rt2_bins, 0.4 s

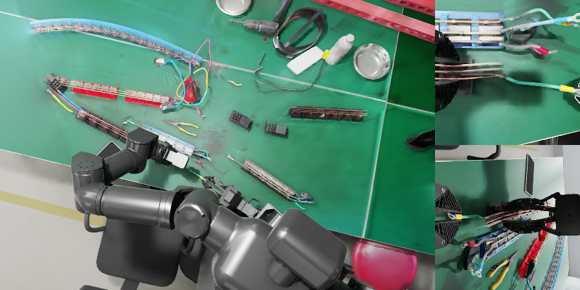R 78 269 55, 3 91 -42, 100 -3 0, 9. L 81 446 43, 3 -18 -98, -99 -15 0, 23. Camera 77 220 1512, 10 6 -99, 54 -84 1

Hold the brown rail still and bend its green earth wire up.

0 129 142 149 128 128 128 245 128 128 128 128 128 128 255
